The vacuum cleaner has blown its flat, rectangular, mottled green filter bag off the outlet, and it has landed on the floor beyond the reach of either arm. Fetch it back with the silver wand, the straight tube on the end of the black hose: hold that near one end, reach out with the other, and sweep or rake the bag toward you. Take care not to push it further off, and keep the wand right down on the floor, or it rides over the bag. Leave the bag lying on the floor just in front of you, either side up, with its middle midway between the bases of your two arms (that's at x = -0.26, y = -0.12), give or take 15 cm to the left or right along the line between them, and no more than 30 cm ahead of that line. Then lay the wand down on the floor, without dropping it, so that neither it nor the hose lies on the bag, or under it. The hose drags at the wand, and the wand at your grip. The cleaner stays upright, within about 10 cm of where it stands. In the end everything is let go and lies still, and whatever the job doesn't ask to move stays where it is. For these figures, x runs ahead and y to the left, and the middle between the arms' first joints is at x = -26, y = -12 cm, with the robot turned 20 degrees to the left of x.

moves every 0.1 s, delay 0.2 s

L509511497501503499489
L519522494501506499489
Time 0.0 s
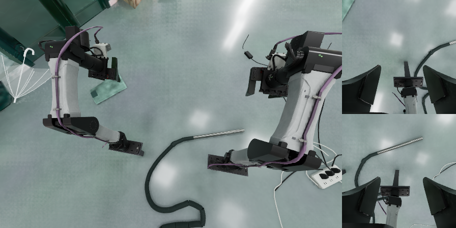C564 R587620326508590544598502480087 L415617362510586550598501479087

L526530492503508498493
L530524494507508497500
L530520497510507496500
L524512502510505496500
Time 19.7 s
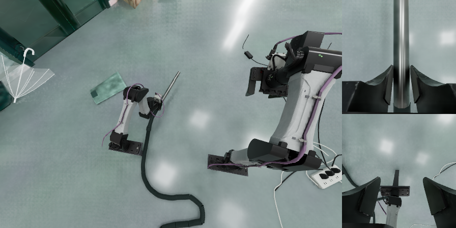C564 R587620326508590544598502480087 L455740397537548579588510453034

L464490513504492502490
L464489512505493503490
L458488514505492503490
L463488513505493503490
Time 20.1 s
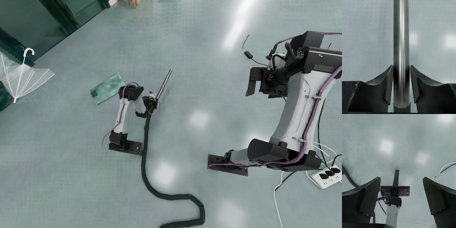C564 R587620326508590544598502480087 L444739400529548583592511462034

L462488512505493503490
L462488511504493504490
L457489512504492504490
L464490510504494504490
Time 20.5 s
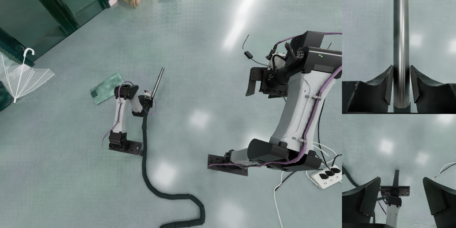C564 R587620326508590544598502480087 L433738404520547586595512471034

L462492509503493504490
L461493509503493504490
L456493511503492505490
L463493511503494504490
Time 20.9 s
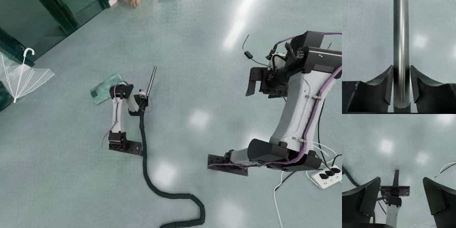C564 R587620326508590544598502480087 L423737406513546588597513479034

L461493512503494505490
L460495511502494505490
L455496510501493505490
L463498508500495504490
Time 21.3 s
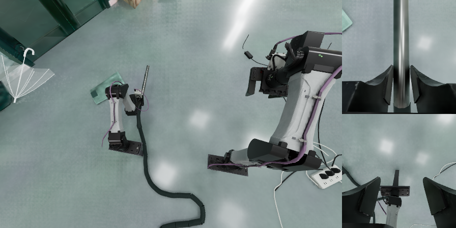C564 R587620326508590544598502480087 L410736408503545589598515489034

L462499506499495504490
L462500504499495504490
L456500505499494504490
L464500504499495504490
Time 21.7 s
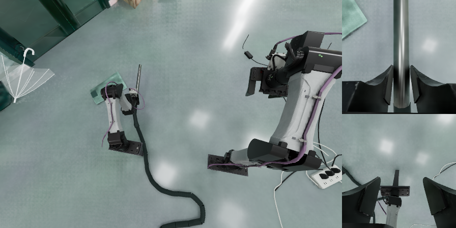C564 R587620326508590544598502480087 L397736410494544590599516499034

L463500503499496504490
L463502501498496504490
L457503501498495503490
L464503500498496503490
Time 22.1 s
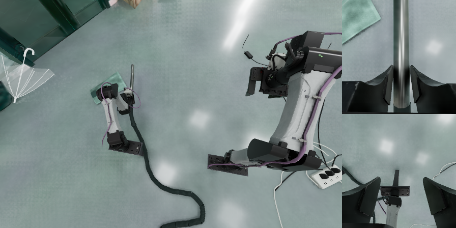C564 R587620326508590544598502480087 L385735412486543589598518507034

L464503499498496503490
L465505497497497503490
L459505497497496503490
L465505498498497503490
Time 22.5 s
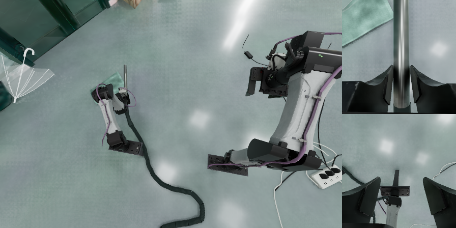C564 R587620326508590544598502480087 L373734412478543588597519515034

L464506496497497502490
L465508494497497502490
L460510493496497502490
L468510493496498502490
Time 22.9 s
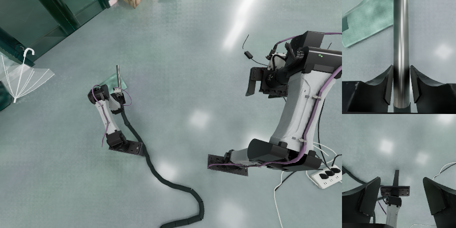C564 R587620326508590544598502480087 L362733412471541586595520522034

L467512491496498502490
L467514489496498501490
L463516487495497501490
L469517488495498501490
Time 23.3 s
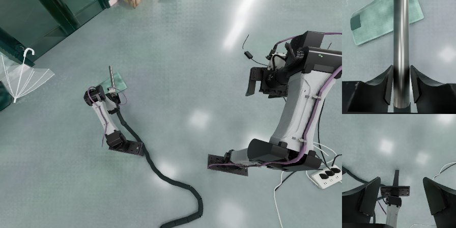C564 R587620326508590544598502480087 L350732411464540584593522529034

L469519485495498500490
L470523483494498500490
L466524482494497499490
L474525483494498499490
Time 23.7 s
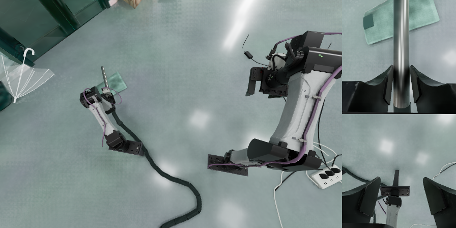C564 R587620326508590544598502480087 L336729409457539582590523536034

L473527481494498499490
L472528479493498499490
L467529478493498499490
L474527480494499499490
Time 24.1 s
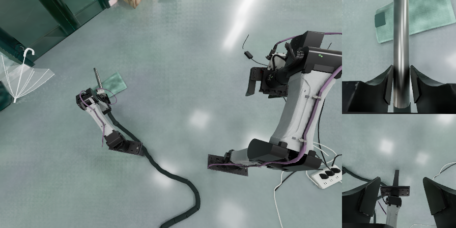C564 R587620326508590544598502480087 L326729406452538579587524542034

L473526479494498499490
L473526479494499498490
L470527478494498498490
L477526480494499498490
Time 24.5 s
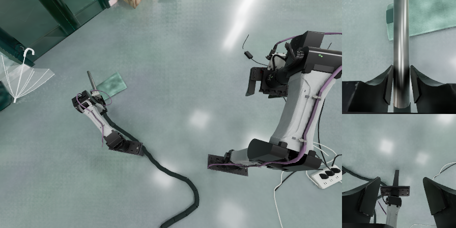C564 R587620326508590544598502480087 L314729401446539575584525548034

L476530477494499498490
L475534476493499498490
L471537474493498497490
L479535476493499497490
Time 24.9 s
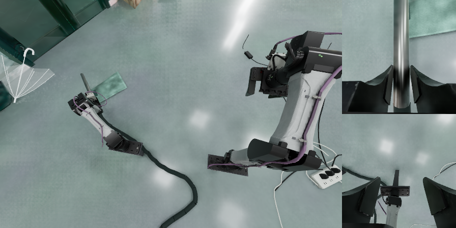C564 R587620326508590544598502480087 L302730396441539571581526553034

L480538475493499497490
L480542476492499496490
L477547475492499496490
L484543477492500496490
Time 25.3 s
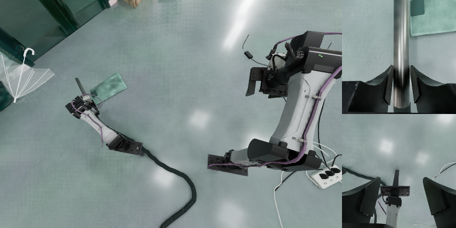C564 R587620326508590544598502480087 L293732391437540567578527557034

L490551478490500494490
L495559481488501492490
L496568483487501491490
L502562482487501491490
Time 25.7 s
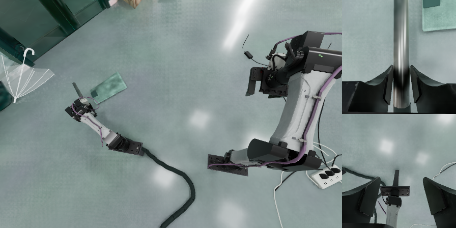C564 R587620326508590544598502480087 L285738386435543563576528559034

L505564479486500490490
L506562478486499490490
L506563479486499490490
L509559478487499490490
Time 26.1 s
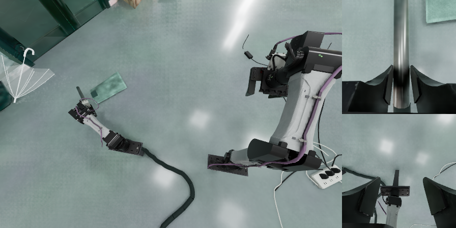C564 R587620326508590544598502480087 L282748386437549560577529557034

L511555478488499491490
L512552478489499492490
L513552478490499492490
L514550478491499493490
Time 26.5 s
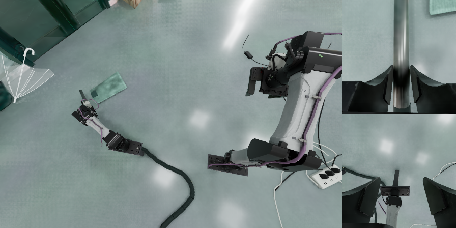C564 R587620326508590544598502480087 L280755386438554557577530556034

L515549478491499493490
L515545478492500493490
L516546479492500493490
L516546479492500493490
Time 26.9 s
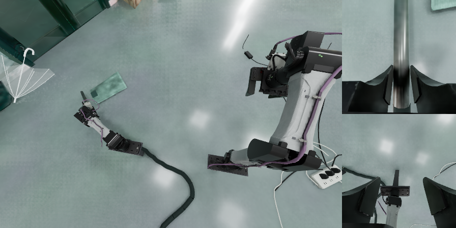C564 R587620326508590544598502480087 L280759386438555556577530556034

L516548478492499493490
L516546478492499493490
L516543478492499493490
L517541479492500492490
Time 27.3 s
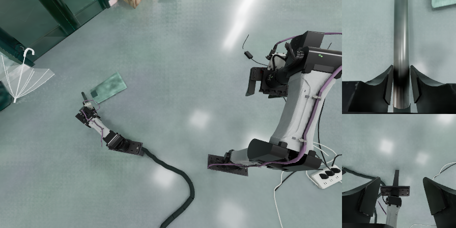C564 R587620326508590544598502480087 L280761386438555556577530556034

L517540479492500492490
L516540479492500493490
L516539478493499493490
L516537479493499493490
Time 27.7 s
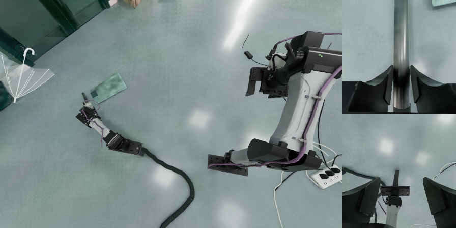C564 R587620326508590544598502480087 L280762386439556556578530555034

L515530482494499493490
L512523487495500494490
L512520489495500495490
L512518491496500495490
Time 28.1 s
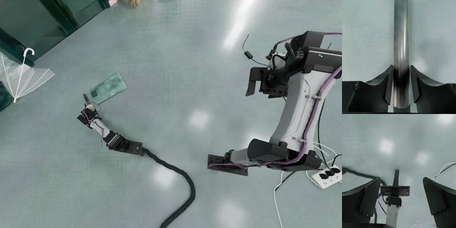C564 R587620326508590544598502480087 L281766384439558554578530555034

L511516491496500495490
L511514493496500495490
L510512495497500496490
L508509496498500497490
